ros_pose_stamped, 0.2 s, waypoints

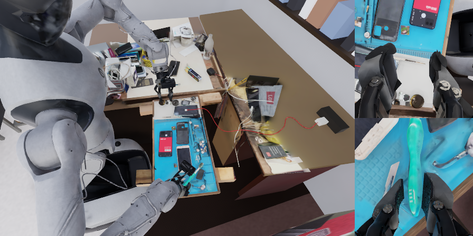R 344 -324 17, 47 25 -85, 54 -84 6, 23. L 363 88 189, -4 -63 -78, -100 5 0, 37. Camera 244 -528 927, 16 54 -83, 96 -28 0
right_pose: {position: {x: 0.3440, y: -0.3237, z: 0.0173}, orientation: {x: -0.920, y: -0.276, z: -0.272, w: 0.051}}
right_gripper: {position: 0.0229}
left_pose: {position: {x: 0.3630, y: 0.0881, z: 0.1892}, orientation: {x: 0.650, y: -0.683, z: 0.229, w: 0.244}}
left_gripper: {position: 0.0371}

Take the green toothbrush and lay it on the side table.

right_pose: {position: {x: 0.3437, y: -0.3235, z: 0.0168}, orientation: {x: -0.921, y: -0.276, z: -0.271, w: 0.051}}
right_gripper: {position: 0.0000}
left_pose: {position: {x: 0.3628, y: 0.0884, z: 0.1892}, orientation: {x: 0.649, y: -0.682, z: 0.230, w: 0.245}}
left_gripper: {position: 0.0384}
